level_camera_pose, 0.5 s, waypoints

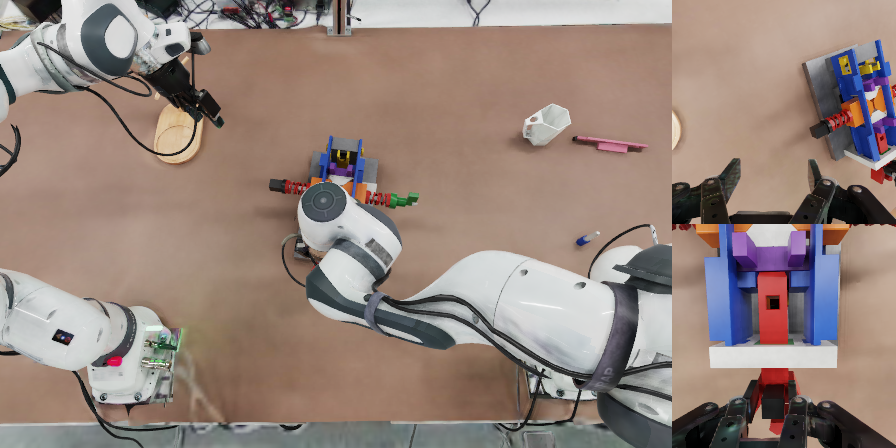R -24 902 242, -1 100 1, 99 2 -12, 29. L -290 768 528, 33 94 -12, 82 -35 -46, 67. Camera 1039, 0 94 34, 100 0 0
R494725310499600501599502488029 L427692382533594488582465454067

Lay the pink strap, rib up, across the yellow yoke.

R495713312498600501599502489049
